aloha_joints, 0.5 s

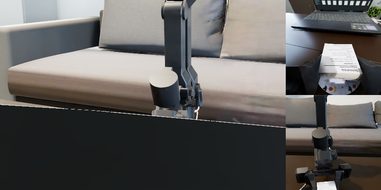R joints 3 100 1 71 -9 -5, 297 41 22, 86 20 -46, 22 -98 0, 56. Camera 862 225 351, -90 -35 -27, -36 93 0
[0.046, 1.745, 0.025, 1.231, -0.157, -0.083, 0.65]

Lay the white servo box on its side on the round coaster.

[0.046, 1.754, 0.024, 1.241, -0.156, -0.083, 0.89]
